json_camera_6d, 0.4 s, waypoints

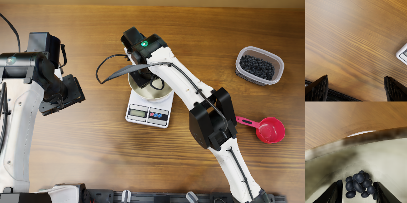R -23 -77 876, -6 23 97, 82 -54 18, 30. L -235 4 684, -3 26 96, 91 -39 14, 60. Camera 862, 0 -32 -95
{"right": {"position": [-0.023, -0.077, 0.876], "rotation": [-0.563, -0.811, 0.158, 0.824, -0.537, 0.179], "gripper": 0.030}, "left": {"position": [-0.235, 0.004, 0.684], "rotation": [-0.411, -0.883, 0.227, 0.911, -0.389, 0.135], "gripper": 0.060}}

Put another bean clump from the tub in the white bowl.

{"right": {"position": [-0.010, -0.112, 0.778], "rotation": [-0.522, -0.851, -0.056, 0.832, -0.522, 0.185], "gripper": 0.030}, "left": {"position": [-0.235, 0.004, 0.684], "rotation": [-0.410, -0.884, 0.225, 0.912, -0.389, 0.135], "gripper": 0.060}}
